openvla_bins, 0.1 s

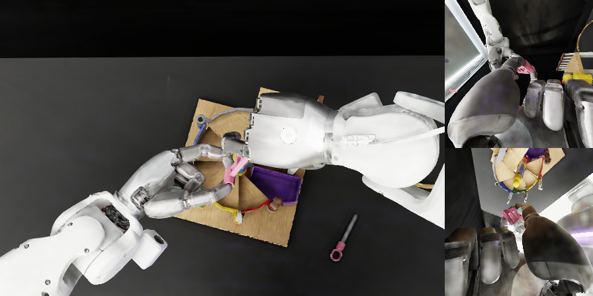R 43 -9 690, -24 -5 97, 88 41 24, 33, tips -50 -74 197, -47 -115 197, -26 -77 96, -8 -80 90, 10 -86 79. L 7 45 719, 99 6 -13, 14 -71 69, 27, tips -47 78 193, -46 114 194, -25 79 99, -6 81 93, 14 87 84. Camera 1030, 0 -20 -98

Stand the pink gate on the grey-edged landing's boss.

128 128 129 128 128 128 83 128 128 128 128 128 128 128 128 128 128 128 128 128 128 128 128 128 128 128 128 128 0 128 128 128 128 128 128 128 128 128 128 128 128 128 128 128
